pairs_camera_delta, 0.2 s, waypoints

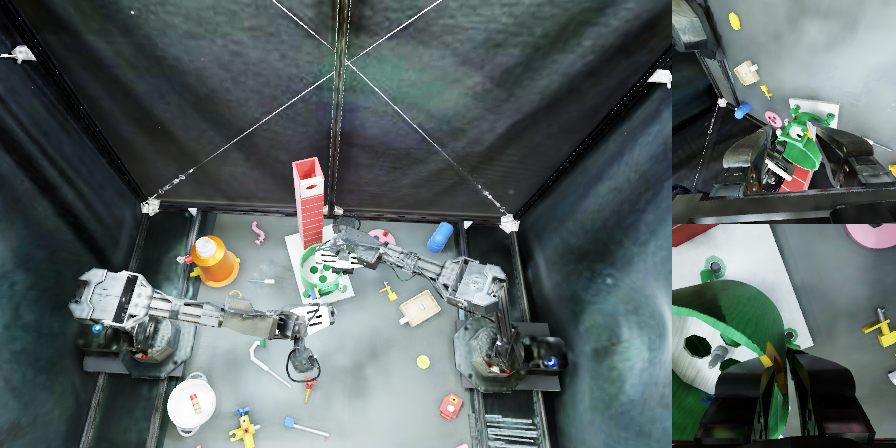R 17 137 1186, -3 46 89, 100 9 -2, 4. L -29 231 1051, 49 13 86, -85 29 44, 51. Camera 1226, 4 -44 -90

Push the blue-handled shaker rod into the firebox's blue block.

R: position x=+8 y=-21 z=+3 rotation rx=+0.8 ry=+1.3 rz=+2.8 grip=-4
